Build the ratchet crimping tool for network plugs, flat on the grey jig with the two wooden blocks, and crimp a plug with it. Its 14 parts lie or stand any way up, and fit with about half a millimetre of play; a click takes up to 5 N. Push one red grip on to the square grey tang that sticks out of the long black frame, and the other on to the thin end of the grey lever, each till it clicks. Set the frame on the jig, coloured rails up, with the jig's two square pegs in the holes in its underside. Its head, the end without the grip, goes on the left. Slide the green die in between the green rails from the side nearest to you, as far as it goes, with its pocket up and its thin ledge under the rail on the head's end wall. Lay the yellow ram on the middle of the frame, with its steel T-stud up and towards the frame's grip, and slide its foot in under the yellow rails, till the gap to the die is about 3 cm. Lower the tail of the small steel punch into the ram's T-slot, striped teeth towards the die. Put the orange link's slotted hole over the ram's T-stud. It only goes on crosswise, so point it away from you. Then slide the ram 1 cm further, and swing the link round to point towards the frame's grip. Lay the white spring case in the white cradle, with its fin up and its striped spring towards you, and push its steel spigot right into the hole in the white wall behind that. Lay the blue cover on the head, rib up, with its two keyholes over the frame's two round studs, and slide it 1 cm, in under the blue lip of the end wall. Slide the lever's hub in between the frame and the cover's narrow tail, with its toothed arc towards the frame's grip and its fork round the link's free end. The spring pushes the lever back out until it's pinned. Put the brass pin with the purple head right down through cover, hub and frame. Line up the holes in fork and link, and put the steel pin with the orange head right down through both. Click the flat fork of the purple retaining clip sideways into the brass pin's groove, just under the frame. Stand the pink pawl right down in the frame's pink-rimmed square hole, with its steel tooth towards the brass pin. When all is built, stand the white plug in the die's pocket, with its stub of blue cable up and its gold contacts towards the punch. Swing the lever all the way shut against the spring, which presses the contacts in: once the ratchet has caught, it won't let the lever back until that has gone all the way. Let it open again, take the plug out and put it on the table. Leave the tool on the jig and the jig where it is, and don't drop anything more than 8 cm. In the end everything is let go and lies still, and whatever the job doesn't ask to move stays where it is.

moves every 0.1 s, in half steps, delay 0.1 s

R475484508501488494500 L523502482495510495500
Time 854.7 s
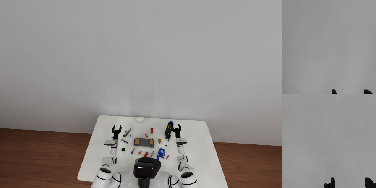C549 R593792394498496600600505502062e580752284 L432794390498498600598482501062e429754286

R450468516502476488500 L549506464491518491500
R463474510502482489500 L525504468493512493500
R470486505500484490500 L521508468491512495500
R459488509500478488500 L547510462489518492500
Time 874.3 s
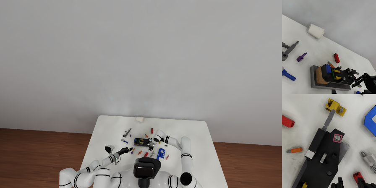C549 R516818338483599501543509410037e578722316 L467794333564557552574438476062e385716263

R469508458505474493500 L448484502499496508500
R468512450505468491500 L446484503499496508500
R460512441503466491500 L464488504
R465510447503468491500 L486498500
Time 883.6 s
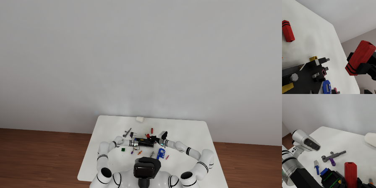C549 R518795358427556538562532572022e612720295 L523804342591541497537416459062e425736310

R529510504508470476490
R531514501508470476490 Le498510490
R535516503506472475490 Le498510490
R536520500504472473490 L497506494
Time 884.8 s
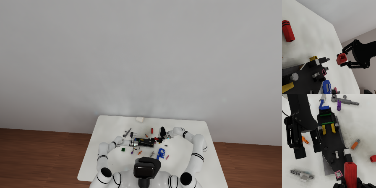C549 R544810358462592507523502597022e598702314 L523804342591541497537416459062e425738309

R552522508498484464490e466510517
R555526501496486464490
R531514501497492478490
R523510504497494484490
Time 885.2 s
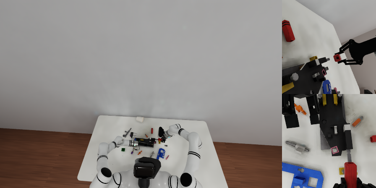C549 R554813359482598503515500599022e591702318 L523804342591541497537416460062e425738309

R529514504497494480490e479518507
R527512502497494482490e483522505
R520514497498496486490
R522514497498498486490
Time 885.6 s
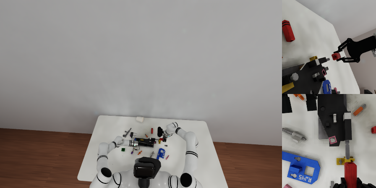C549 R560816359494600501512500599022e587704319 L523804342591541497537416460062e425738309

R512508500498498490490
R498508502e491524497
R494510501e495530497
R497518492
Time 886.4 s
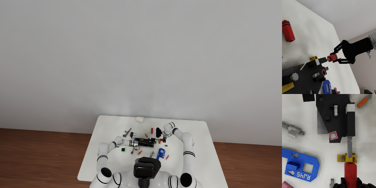C549 R559819360500600499511501599022e583709320 L523804342591541497537416460062e425738309

hold
hold
R496500501
R490500502
R488500502500498498490
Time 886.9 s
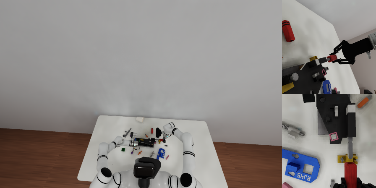C549 R559819360500600500511500599022e582710320 L523804342591541497537416460062e425738309

R488498502
R488498502
R488500502e498512498
R488500500e497514496
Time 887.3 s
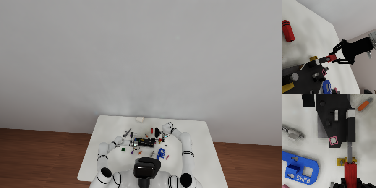C549 R557819360501600499510500600022e580710320 L523804342591541497537416460062e425738309

R486504498
R490502500
R494500501
hold
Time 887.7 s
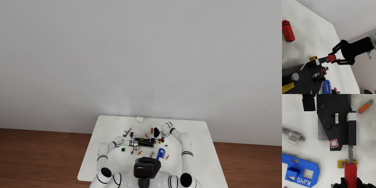C549 R555819360501600499510501599022e579712320 L523804342591541497537416460062e425738309

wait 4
R488500502
R480500503
R474500504
R470500505
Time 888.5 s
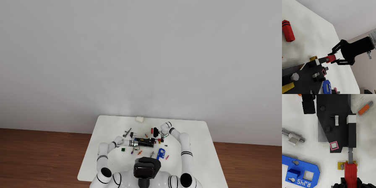C549 R554819360502600499510501599022e577712321 L523804342591541497537416460062e425738309

R476500504
R482500503
R482500503
R478500503502500500490
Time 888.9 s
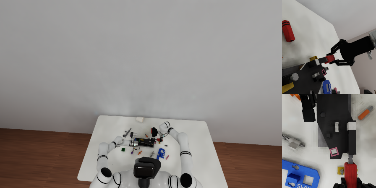C549 R551819361502600499510501599022e575712321 L523804342591541497537416460062e425738309

R476500504
R478500503
R480500503
R488500502
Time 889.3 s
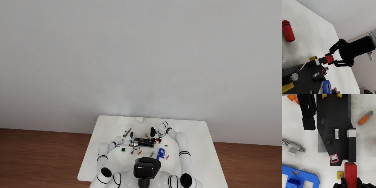C549 R547819361502600500510500599022e572712321 L523804342591541497537416460062e425738309

R490500502
R496500501
R496500501
R496500501
R496500501
R496500501
R496500501
R496500501
R496500501
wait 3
R498500500
R500500502
R500500502500500500514
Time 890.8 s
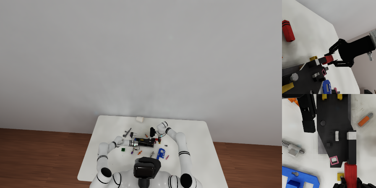C549 R547819361502600500510500600022e572712321 L523804342591541497537416460062e425738309

R500500502500500500508
R500500500500500500507
R510500498
R512500498
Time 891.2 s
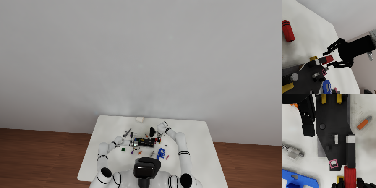C549 R545819362501600500510500599030e571712321 L523804342591541497537416460062e425738309

R510500498
R506490497
R504478499
R502462502
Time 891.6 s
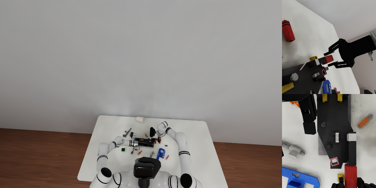C549 R546817361502600500510500600030e572711322 L523804342591541497537416460062e425738309

R500450502
R503466504
R505486505
hold
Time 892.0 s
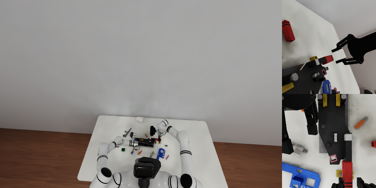C549 R546811361502600500510500599030e575707322 L523804342591541497537416460062e423737308

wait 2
R487498492499512506500 L483490511507490503500
R473498484496524515500 L465482522513478506500
R466502479495528519500 L438484532516468512500
R470502478493532519500 L422492535513464518500
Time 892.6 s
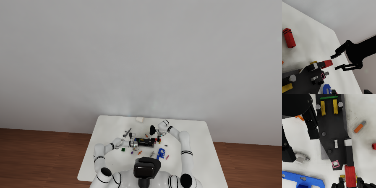C549 R541811358492600498526505596030e578707321 L516800346588545515547422459062e412734303

R468502479493530519500 L417500527507466521500
R471502480493530517500 L415504524506468525500
R482502487494518511500 L443504513503480518500
R482502487494518511500 L446508506499484518496
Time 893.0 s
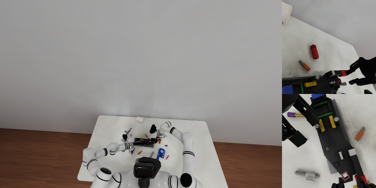C549 R536811355482598496540512591030e582709320 L505800349578554531562430466062e402730296

R475502482490526514500 L434514504496480525500
R481502485493518509500 L446510503497484519500
R482502487493518509500 L445514501495488521500
R475500484490524514500 L436520492490486526500
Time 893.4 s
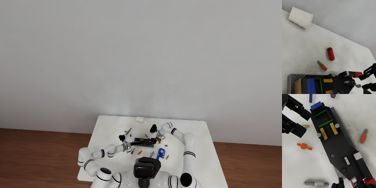C549 R531811352474596494551520583030e585710319 L494803349566566536575438476059e398724296

R482502487492518511500 L449512498493490521500
R482502487492518511500 L449514496491492522500
R473500482488524514500 L439522485488492526500
R479502485489518510500 L450514494491494522500e501470516
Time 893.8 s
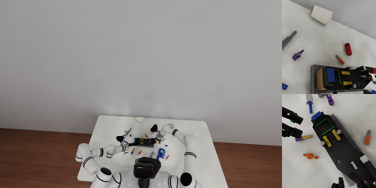C549 R526810349464593492561531573030e587713317 L482807346551579534586451486059e397715301

R480502487489518510500 L452514491489496522500e505470519
R471500482486524514500 L444524477482492525500
R479502483490518512500 L453516487489496522500
R479504483487518510500 L457512487489500522500
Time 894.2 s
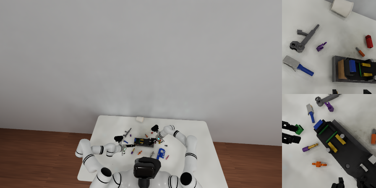C549 R522810346456589490567540562030e589715316 L473811343537588529593464493059e399708306

R471502482484522513500e503510493 L445522474484500527500e518472525
R477502485487516510500 L459512486489500520500e507488509
R480500487487518510500 L458514478485498519500
R475500486483520511500 L449520472481500523500
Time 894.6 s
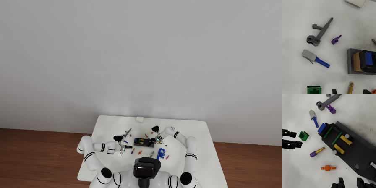C549 R517810344448584488571551549030e590717315 L464815338522596518597478495059e402704311

R479504485487516510500 L459514484487502520500
R484502488489512508500 L472508488490502516500e505504503
R486502490491512506500 L471510482488502514500e495516495
R486502490491510506500 L468514477488498512500
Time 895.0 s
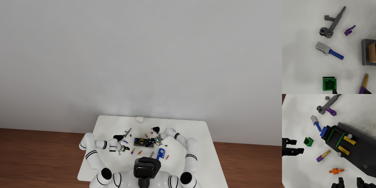C549 R514810342442580487572558537030e590720313 L456817334510599509599491494059e405702314

R489502492493506505500 L475510484491500509500
R493502495494504503500 L486506490495502507500
R495502495496504503500 L489504492495500507500e492522489
R495502493496506503500 L489504492495500505500e488528486
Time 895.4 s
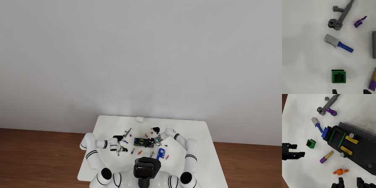C549 R512810341439578486572561533030e590721313 L453818333505600506600496494059e405703314

R493502493494506503500 L483510482493498505500
R495500495494504503500 L484508488493500507500
R495502495494504503500 L489506492495502505500e497522492
R495502495 L491504493e490528485
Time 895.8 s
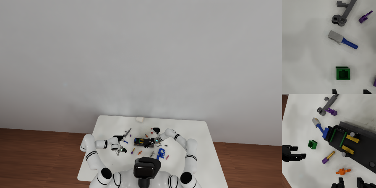C549 R511810340437577486572564529030e590722312 L450819331501600502600499493059e404706312

R497502496 L492506489
L497502496
hold
hold
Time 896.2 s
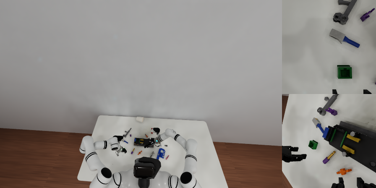C549 R511810339437576485571564528030e590723312 L449820330501600501600499494059e404709311

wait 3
L500512524
L503522544498498502500
L506518536
L510518523e510530498
L505522521e505534493
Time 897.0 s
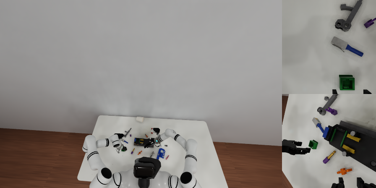C549 R510810339437576485571564528030e590723312 L450824338500600501600500494059e407712313

L500526514
L503516506
L505512503
L502514502
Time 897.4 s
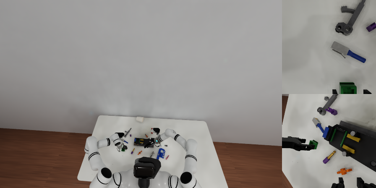C549 R510810339437576485571564528030e590723312 L450827340500600500600500495059e408716312

L500516500
L500512498e496516490
L500512498e496518490
L499514496
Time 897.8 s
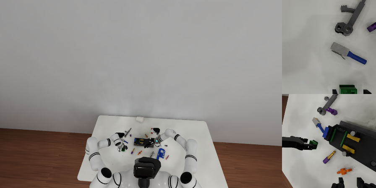C549 R510810339437576485571564528030e590723312 L450830340500600500600500495059e409718312

L499516496
L500510498
L499504496500500500490
L500500498500500500490
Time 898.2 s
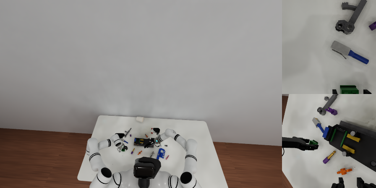C549 R510810339437576485571564528030e590723312 L450831340500600500600500495056e409720311

L500500498500500500486
L498502498500500500491
L498502498500500500493
hold
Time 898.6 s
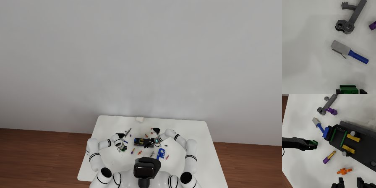C549 R510810339437576485571564528030e590723312 L450832340500600500600500495042e409720311

L498500500500500500460
L500500500500500500460
L500500500500500500465
L500500500500500500465
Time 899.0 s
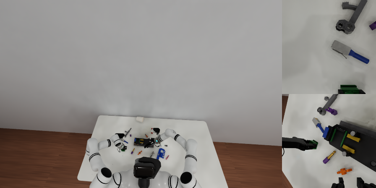C549 R510810339437576485571564528030e590723312 L450832340500600500600500495035e408719311

L500500500500500500465
hold
L500486500
L500472500
L509456505500492500490
L517450507502484500490
L526458508502474500490
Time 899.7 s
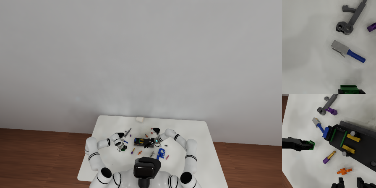C549 R510810339437576485571564528030e590723312 L452824340500600500600500502035e408717312

L525468506500468500490
L531474505500466500490
L537476504500464500490
L539478504500464500490
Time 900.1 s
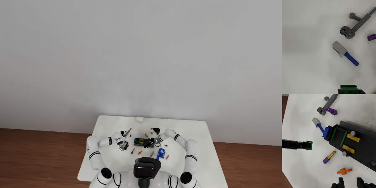C549 R510810339437576485571564528030e590723312 L457819341500600500596500529035e411716315

L539480506500466500490
L537482504500466500490
L537484504500464500490
L537486504500464500490
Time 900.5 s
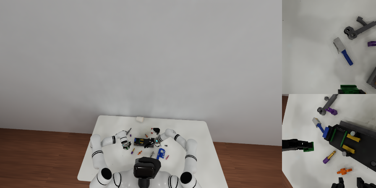C549 R510810339437576485571564528030e590723312 L464815341500600500584500554035e417717318

L539486506502464498490
L537488506500464498490
L537490504500466500490
L539490502500464500490
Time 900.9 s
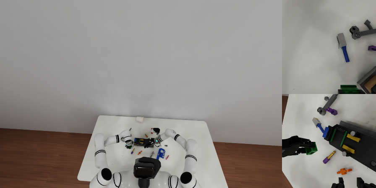C549 R510810339437576485571564528030e590723312 L471813343501600500566500575035e424718320

L539492502500464500490
L537494504500464500490
L539496504500466500490
L539496504500464500490
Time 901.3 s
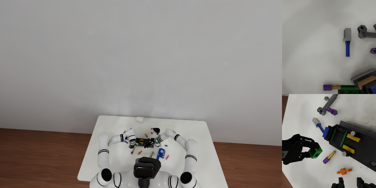C549 R510810339437576485571564528030e590723312 L478812343501600500543500590035e432720322

L537498502500464500490
L535500503500468498490
L533500501498470498490
L525502502498476500490e531496505
